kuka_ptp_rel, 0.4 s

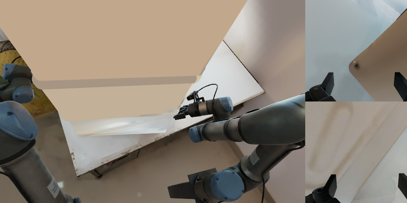R joints -84 -108 -146 10 131 -11, 411 -302 71, 26 68 -68, 52 -70 -50, 88. L joints -77 -129 -92 -53 38 61, 707 201 78, 13 -78 -61, -76 -47 45, 88. Camera 64 33 1002, 42 -23 -88, -24 -96 14

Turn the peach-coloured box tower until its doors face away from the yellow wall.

R: PTP_REL {A1 1.55, A2 1.58, A3 -0.91, A4 -1.91, A5 -0.01, A6 3.10}
L: PTP_REL {A1 -0.58, A2 -1.62, A3 3.61, A4 -3.75, A5 -0.40, A6 0.47}
